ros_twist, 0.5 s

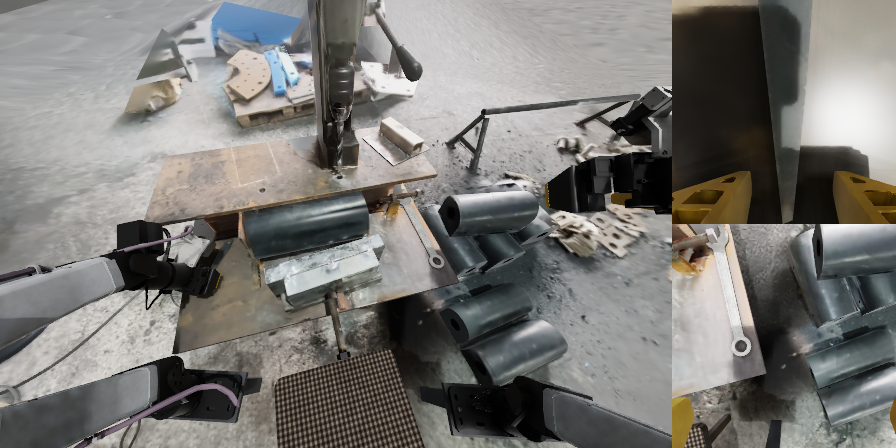R 277 -349 319, 51 2 -86, 3 -100 0, 94. L 240 369 13, 34 -7 -94, -18 -98 0, 40. Camera 45 16 560, 57 3 -82, 4 -100 0

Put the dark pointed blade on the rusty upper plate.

right_twist: {linear: {x: 0.000, y: 0.000, z: 0.000}, angular: {x: 0.00, y: 0.00, z: 0.00}}
right_gripper: {position: 0.094}
left_twist: {linear: {x: 0.005, y: 0.000, z: -0.008}, angular: {x: 0.01, y: -0.01, z: 0.00}}
left_gripper: {position: 0.040}
